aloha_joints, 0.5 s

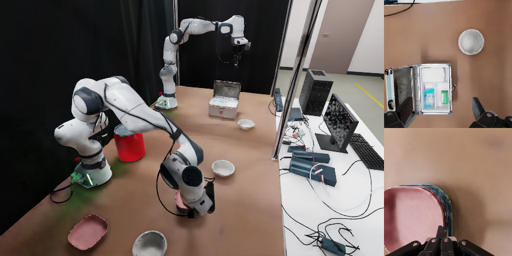R joints -15 32 1 -105 20 123 -45, 586 -598 75, -12 34 -93, 29 -89 -36, 2. L joints 2 8 -11 -83 4 96 -6, 620 462 466, 8 3 -100, -4 -100 -3, 87. Camera 782 -1179 875, -27 82 -51, 95 31 0
[0.032, 0.138, -0.191, -1.456, 0.061, 1.672, -0.103, 0.99, -0.264, 0.562, 0.024, -1.828, 0.349, 2.143, -0.784, 0.02]

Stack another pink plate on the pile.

[0.032, 0.138, -0.191, -1.456, 0.061, 1.672, -0.103, 0.99, -0.265, 0.562, 0.025, -1.826, 0.348, 2.141, -0.784, 0.16]
